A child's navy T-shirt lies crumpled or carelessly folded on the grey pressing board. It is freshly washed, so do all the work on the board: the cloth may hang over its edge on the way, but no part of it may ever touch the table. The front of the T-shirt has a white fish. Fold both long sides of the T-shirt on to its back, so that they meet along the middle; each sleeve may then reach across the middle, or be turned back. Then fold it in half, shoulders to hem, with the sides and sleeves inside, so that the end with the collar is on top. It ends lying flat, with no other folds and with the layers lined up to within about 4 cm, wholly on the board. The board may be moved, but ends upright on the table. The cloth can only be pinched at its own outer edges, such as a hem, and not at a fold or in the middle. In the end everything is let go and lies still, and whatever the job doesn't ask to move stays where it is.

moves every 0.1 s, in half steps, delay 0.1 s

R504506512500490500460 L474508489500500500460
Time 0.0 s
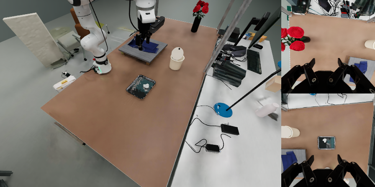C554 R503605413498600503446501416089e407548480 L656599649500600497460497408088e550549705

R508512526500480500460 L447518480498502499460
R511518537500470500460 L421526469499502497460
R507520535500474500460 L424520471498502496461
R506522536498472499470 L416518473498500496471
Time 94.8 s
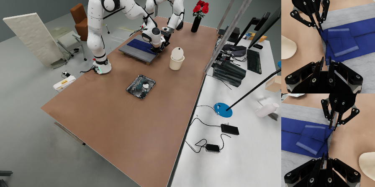C554 R542696531515589542594500466012e442562498 L561696558467589469432500574024e601600689

L492498493
L496500495
L498500496
hold
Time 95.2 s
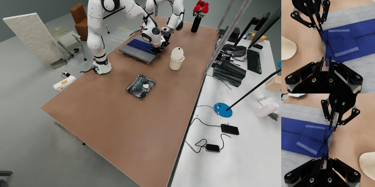C554 R541696531514589543594501467012e442562498 L560695557467589469432500574024e601600689

hold
R504500500
R504500500
R504500500
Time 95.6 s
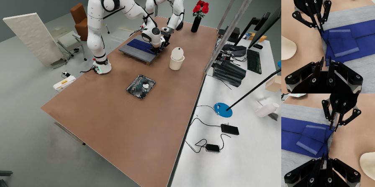C554 R541696531514589543594501467012e442562498 L560696557466589469432499573024e601600689

R504500500 L504500505
R504500500 L508500510500504500500
R504500500 L508500510500504500476
R504500500 L508500510500504500476
R504500500 L507500509498504499479
R504500500 L504500509498504499486
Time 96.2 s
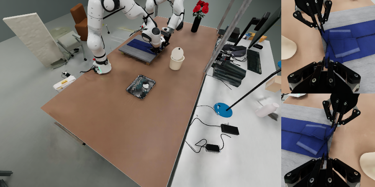C554 R541696531514589543594501467012e442562498 L560695557466589469432499573014e601600689

R504500500 L504500509500504500486
R504500500 L502500508500502500486
R504500500 L499500506
R504500500 L497500505
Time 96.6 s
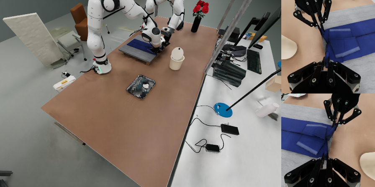C554 R541696531514589543594501467012e442562498 L562695557466589469433500574014e601600689

R504500500 L495500504
R504500500 L495500504
hold
hold
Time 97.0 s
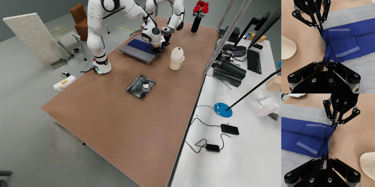C554 R541696531514589543594501467012e442562498 L561696558466589470433499574014e601600690

hold
hold
hold
L501500498500500500514
L501500498500500500510
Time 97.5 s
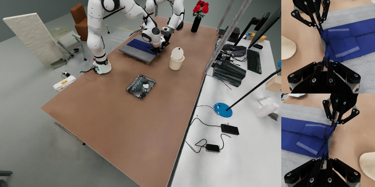C554 R541695531514589542594501467012e442562498 L561696558466589470433499574014e602600690

L501500498500500500510
L502498497
L502498497
L502498497
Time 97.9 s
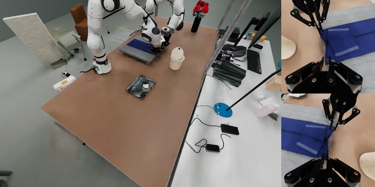C554 R541695531515589542594501467012e442562498 L561696558465589470433499574023e602600690

L500498496
L500498496
L500498496
L500498496
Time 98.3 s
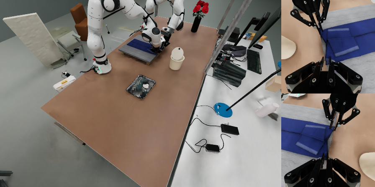C554 R542695531515589542594500467012e442562498 L561696558465589470433499574023e602600690

L500498496
hold
L506484501498500499508
L512472507498500499508
L510448506500500500505
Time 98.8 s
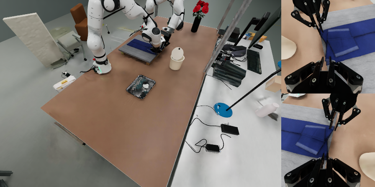C554 R542695531515589542594500467012e442562498 L561694558465589469433500574031e602600691

L505430508
L499444509
L499466509
L500488512
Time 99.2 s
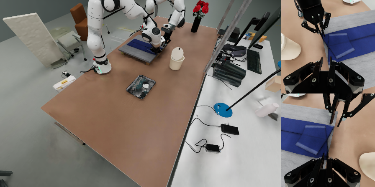C554 R542695531515589542594500467012e442562498 L562685557465588468433500574031e602599693

L502500513
L503502514
L503500514
L504500512
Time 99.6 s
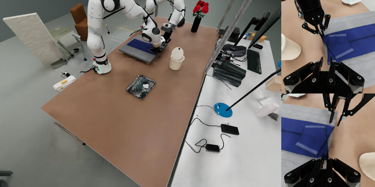C554 R542695531515589542594500467012e442562498 L561685557464588469433499574031e602598693

L505500510
L504502509
L503504507
L502504504
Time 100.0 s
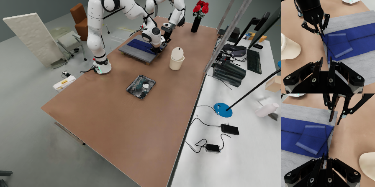C554 R542695531515589542594500467012e442562498 L562685558465589470433499574031e601596693

hold
hold
L498500496
L498500496
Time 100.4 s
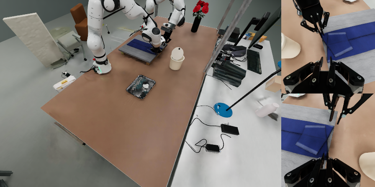C554 R542695531515589543594500467012e442562498 L562685559466589470433499574031e601596693

L498500496
L498498496
L498498496
L498498496
L498498496
L489514498
L482526503497496501500
L481530505
L486534503
L494530499
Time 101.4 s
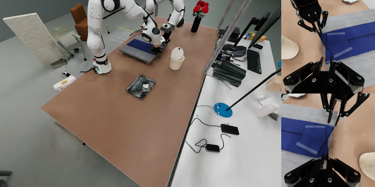C554 R542695531515589542594500467012e442562498 L560689560464588469433499574031e601596693

L497526493
L498520492
L496518491
L497520489
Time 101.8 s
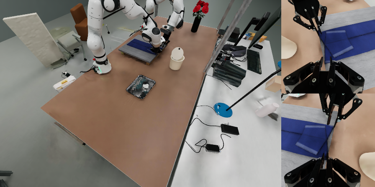C554 R542696531515589542594500467012e442562498 L560692561465588469433499574031e601597693

L497522489
L497524489
L496518488
L496514488
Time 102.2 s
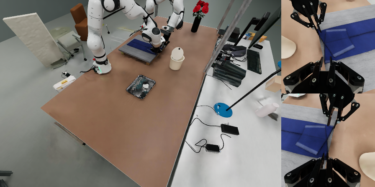C554 R542696531515589542594500467012e442562498 L560694561465589469433500574031e601597692

L496508488500496500469
L496506488500496500469
L496506488500496500472
L496506488500496500483
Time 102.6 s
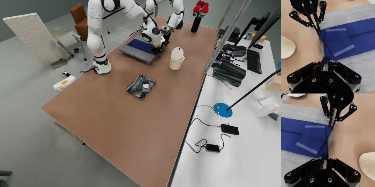C554 R542696531515589542594500467012e442562498 L560694561465589469433500574012e601597692

L496506488500496500487
L496504488500496500487
L496502491500498500487
L496502491
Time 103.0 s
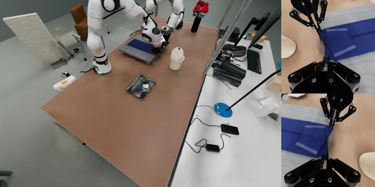C554 R542696531515589542594501466012e442562498 L560695560467589469432500573012e601598692

L497502493
L496502495
R498498503 L498502496
R499498506 L497502498
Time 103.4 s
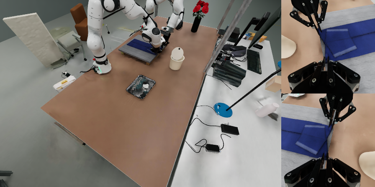C554 R542696530515589542594501466012e442562498 L560695560466589468432500573012e601598691

R499498506
R499498506
R499498506
R499498506
R499498506
R499498506
R499498506
R499498506
R499498506
R499498506
R498498508
R498498508
R494472510495498497490 L493476503500500496490
R490446513490498494490 L490450505499500490490
R486420515486500492490 L488424509499500486490
R485396521486502489490 L486404515501498479490
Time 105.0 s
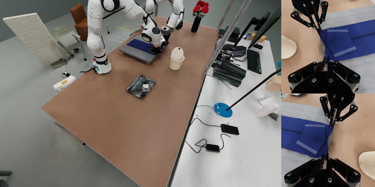C554 R541694530514591539595499468012e440560498 L559692558467589467431501572012e601596691

R484378527485504486490 L486390524500498477490
R481370531484506484490 L486388531499498474490
R475364534484508484490 L481386540500498472490
R468364534485508482490 L480390549500496472490
